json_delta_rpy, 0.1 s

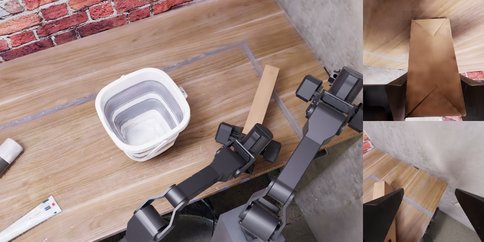R 174 -544 268, 39 -66 -64, -86 -51 -1, 86. L 247 -365 69, 55 -57 -61, 72 69 -1, 42. Camera -144 37 1122, 43 -19 -88, -39 -92 0

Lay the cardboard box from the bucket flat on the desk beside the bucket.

{"left": {"position": {"x": 0.2, "y": -0.1, "z": -1.6}, "grip": 0.29}}
